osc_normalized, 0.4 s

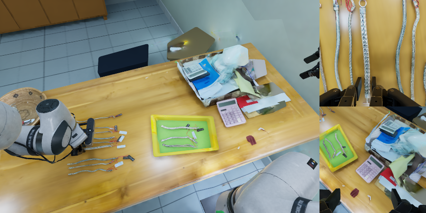R 306 -629 392, 36 31 -88, 63 -78 -2, 89. L 454 234 13, 0 1 -100, -97 23 0, 23. Camera 2 1 862, 55 -18 -82, -32 -95 0

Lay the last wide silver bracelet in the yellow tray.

[0.000, 0.000, 0.000, 0.000, 0.000, 0.000, -1.00, -0.001, 0.006, 0.006, -0.001, -0.001, 0.015, 1.00]
